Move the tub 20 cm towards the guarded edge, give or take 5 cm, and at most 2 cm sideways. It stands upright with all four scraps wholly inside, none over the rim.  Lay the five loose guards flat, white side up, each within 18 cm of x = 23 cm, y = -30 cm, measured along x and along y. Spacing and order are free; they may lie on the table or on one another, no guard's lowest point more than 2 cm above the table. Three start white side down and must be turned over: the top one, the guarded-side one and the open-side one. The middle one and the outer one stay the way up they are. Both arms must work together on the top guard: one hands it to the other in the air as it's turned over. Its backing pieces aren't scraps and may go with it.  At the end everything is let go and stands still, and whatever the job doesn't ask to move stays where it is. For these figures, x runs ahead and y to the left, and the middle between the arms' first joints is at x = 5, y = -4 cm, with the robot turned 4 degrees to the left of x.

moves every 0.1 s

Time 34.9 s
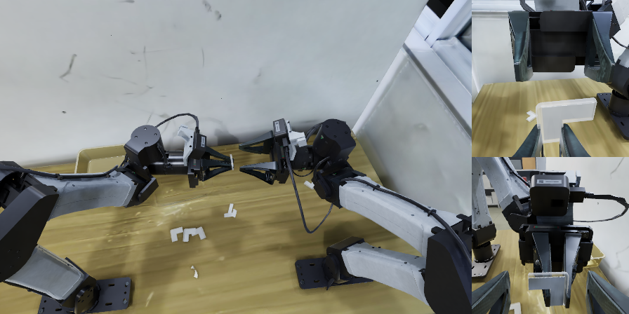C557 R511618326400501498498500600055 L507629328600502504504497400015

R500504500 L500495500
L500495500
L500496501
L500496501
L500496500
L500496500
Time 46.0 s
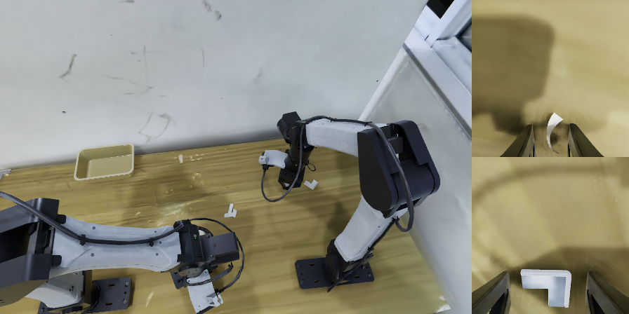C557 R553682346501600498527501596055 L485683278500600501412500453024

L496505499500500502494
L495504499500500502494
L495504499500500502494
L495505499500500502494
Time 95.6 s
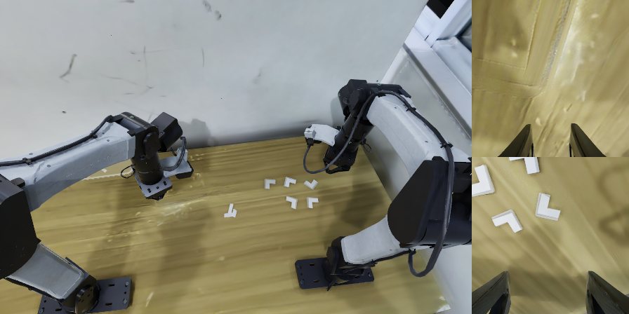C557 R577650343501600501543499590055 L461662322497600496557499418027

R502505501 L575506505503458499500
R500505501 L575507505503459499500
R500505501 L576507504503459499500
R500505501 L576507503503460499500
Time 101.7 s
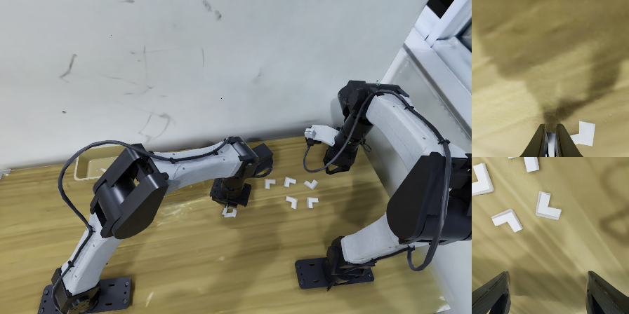C557 R577651343501600499544501590055 L504680323491599495596508472008

L447455531509524496500
L432458531510529498500
L427465529510533500500
L427470525509536502500
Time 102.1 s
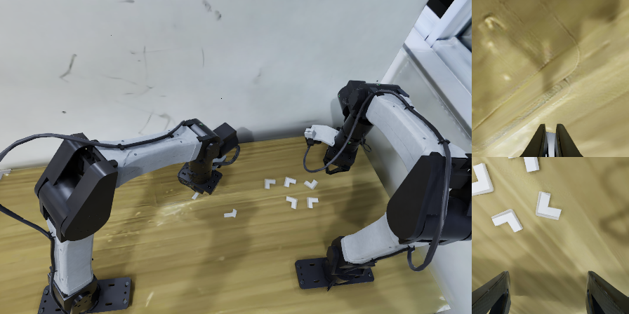C557 R577651343501600499544501590055 L481671331491600502587509452008

L426472524508537503500
L427473524509538503500
L426475524509538503500
L425479522508538504500
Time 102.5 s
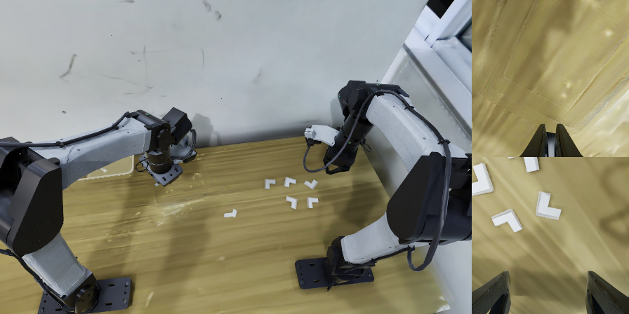C557 R577651343501600499544501590055 L456668338490599510568514428008

L425482520508539504500
L425485518508540505500
L426485517508540505500
L428487517507539505500
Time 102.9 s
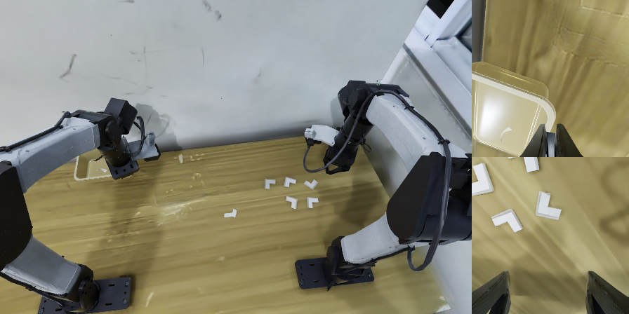C557 R577651343501600499544501590055 L428667344489598518544521413008

L430489517506539504500
L450506517505531502500
L470522519504523500500
L491531514501515499500
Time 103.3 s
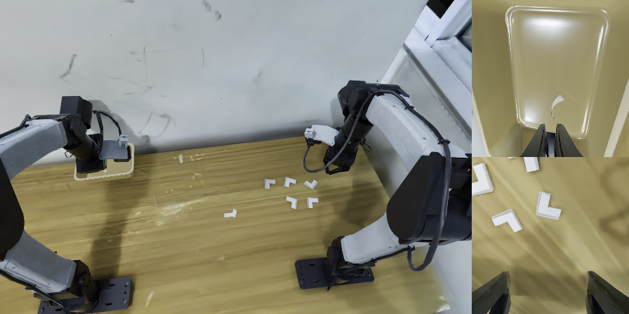C557 R577651343501600499544501590055 L410671350490596525521527406008

L501532508499510497500
L501519507501506497500
L501510507502503497500
L501502505502502497500
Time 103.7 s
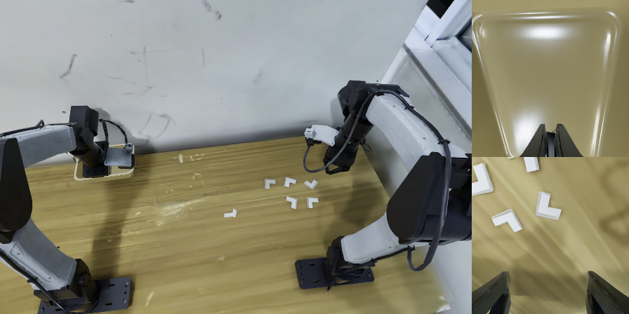C557 R577651343501600499544501590055 L410680351492597523516525404008

L501498504502502497500
L501496504502502497500
L501496504502501497500
L501496504503501497500
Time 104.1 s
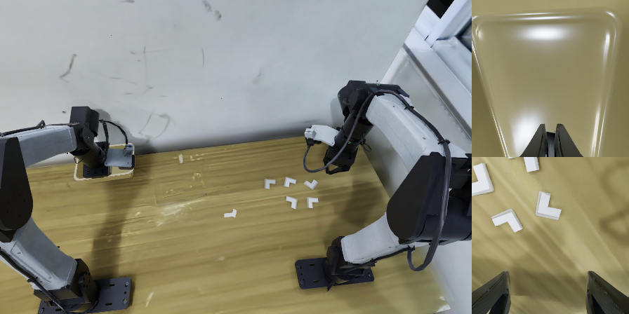C557 R577651343501600499544501590055 L410680351492597523515524404008

L501496504503501497500
L501496504502501497500
L501496502
L501496503
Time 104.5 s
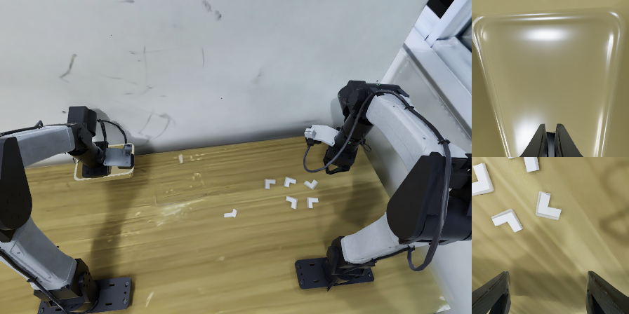C557 R577651343501600499544501590055 L410680352494597524516525404008

L501496502
L501496502
L500496502
L500496502
L500496502
L500496502
L500496502
L500496502
L499496502
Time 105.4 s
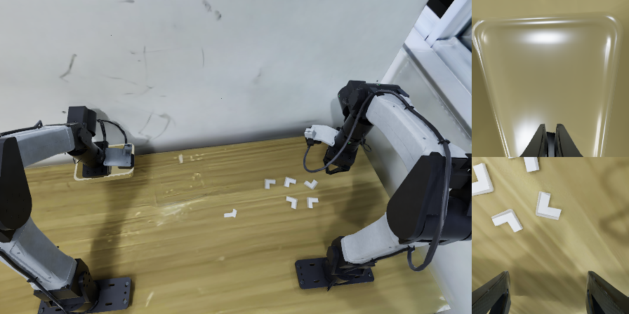C557 R577651343501600499544501590055 L411680352495597524515525404008

L499497503
L499497503
L499498502
hold
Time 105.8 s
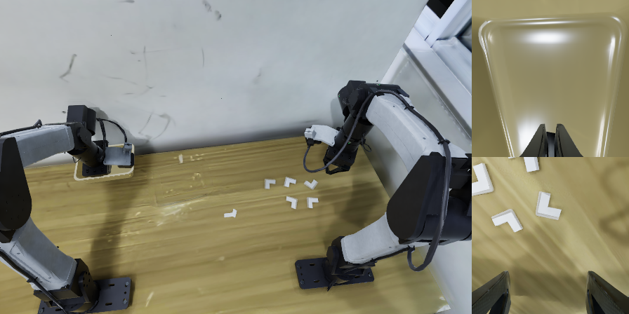C557 R577651343501600499544501590055 L411680352495597525515526405008

hold
hold
L499500500500500501516
L499500500500500501516
L499500500500500501509
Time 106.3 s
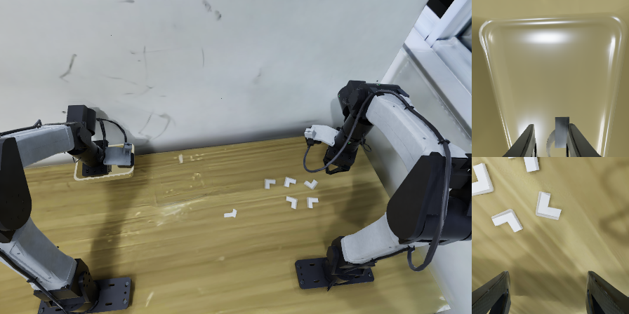C557 R577651343501600499544501590055 L411679352495597525515526405023

hold
hold
hold
L500488500
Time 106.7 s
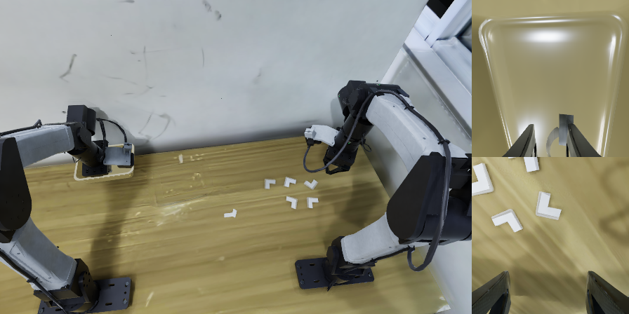C557 R577651343501600499544501590055 L411679352495597525515525404023

L500476500
L505456501501499500500
L510444501502497500500
L533459494501488498500
